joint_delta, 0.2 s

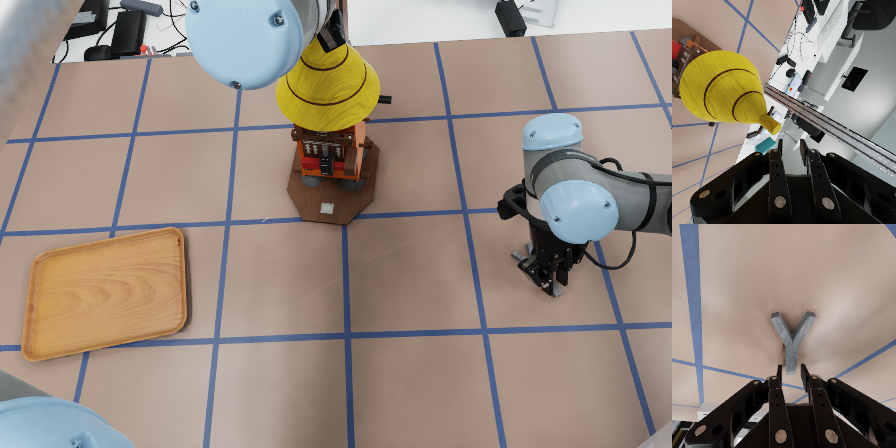R joints 81 -70 119 -115 -108 -33, 390 -382 22, -45 -24 -86, 46 -89 1, 32. L joints -113 -118 -50 -222 -103 54, 672 7 436, 85 -15 -50, 51 42 75, 30. Camera 166 -19 798, 42 4 -91, -3 -100 -5

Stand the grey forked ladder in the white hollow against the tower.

R499502506491500497499 L500500500500500500499
